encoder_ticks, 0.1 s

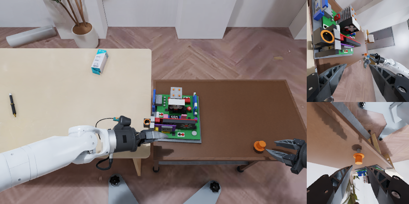R joints 72 -17 -124 -98 -110 17 -30, 346 -363 97, 46 53 -71, -76 65 0, 39. L joints 21 -18 19 -112 -127 16 -19, 345 62 136, 27 -89 -37, -14 -41 90, 66. Camera 85 64 814, 51 3 -86, 5 -100 0
2870,1857,640,933,797,2237,1707,39,2292,1840,2268,779,608,2228,1829,66

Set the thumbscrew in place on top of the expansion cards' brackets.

2857,1887,667,947,778,2220,1703,40,2292,1840,2268,779,608,2228,1829,66
